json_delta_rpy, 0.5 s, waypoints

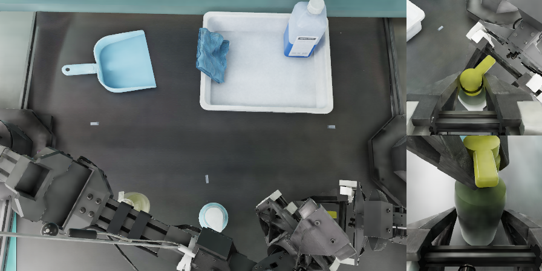R -123 -192 68, 11 90 -41, 99 -12 -1, 52. L -119 -189 140, 52 -62 -59, -77 -64 -2, 25. Camera -160 5 803, 26 1 -97, 2 -100 -1

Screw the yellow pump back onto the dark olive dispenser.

{"right": {"rotation": {"roll": 0.1, "pitch": 0.0, "yaw": 0.1}, "grip": 0.56}, "left": {"position": {"x": 0.2, "y": -0.4, "z": -13.6}, "rotation": {"roll": 0.4, "pitch": 0.2, "yaw": -15.5}, "grip": 0.18}}
